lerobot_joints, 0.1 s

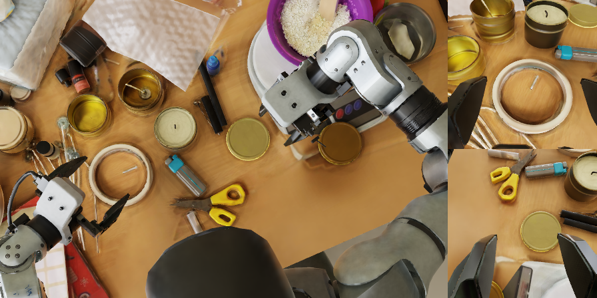R joints -47 -65 27 1 21 5 92, 232 -137 124, -23 61 -76, 96 29 -5, 49. L joints -8 45 2 -9 -21 17 -59, 255 129 63, 40 -79 -45, -89 -46 2, 82. Camera 105 -8 963, 14 -5 -99, -36 -93 0
{"right_j1.pos": -47.0, "right_j2.pos": -64.5, "right_j3.pos": 27.0, "right_j4.pos": 1.0, "right_j5.pos": 21.0, "right_j6.pos": 5.0, "right_j7.pos": 91.6, "right_grip.pos": 60, "left_j1.pos": -7.8, "left_j2.pos": 45.1, "left_j3.pos": 1.6, "left_j4.pos": -9.3, "left_j5.pos": -21.1, "left_j6.pos": 16.8, "left_j7.pos": -58.5, "left_grip.pos": 100}

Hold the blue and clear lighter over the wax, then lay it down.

{"right_j1.pos": -56.7, "right_j2.pos": -62.5, "right_j3.pos": 38.5, "right_j4.pos": 3.1, "right_j5.pos": 18.6, "right_j6.pos": -0.3, "right_j7.pos": 91.9, "right_grip.pos": 58, "left_j1.pos": -12.6, "left_j2.pos": 46.9, "left_j3.pos": -1.3, "left_j4.pos": -4.2, "left_j5.pos": -19.7, "left_j6.pos": 13.7, "left_j7.pos": -64.2, "left_grip.pos": 100}
